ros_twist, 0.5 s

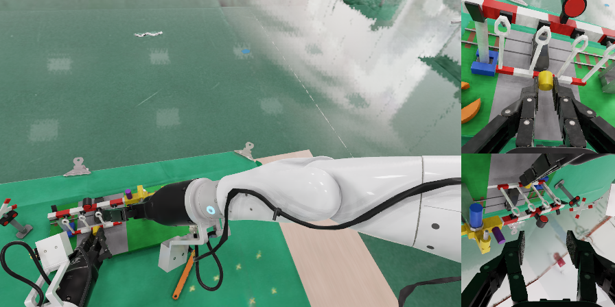R 535 63 199, 38 66 -64, -39 75 54, 50. L 564 146 55, 85 -8 -52, 6 -97 25, 17. Camera 231 -48 742, 59 -23 -77, -24 -97 9

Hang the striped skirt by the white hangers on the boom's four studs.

right_twist: {linear: {x: 0.000, y: 0.000, z: 0.000}, angular: {x: 0.00, y: 0.00, z: 0.00}}
right_gripper: {position: 0.051}
left_twist: {linear: {x: 0.008, y: 0.001, z: -0.001}, angular: {x: 0.00, y: 0.00, z: 0.00}}
left_gripper: {position: 0.003}
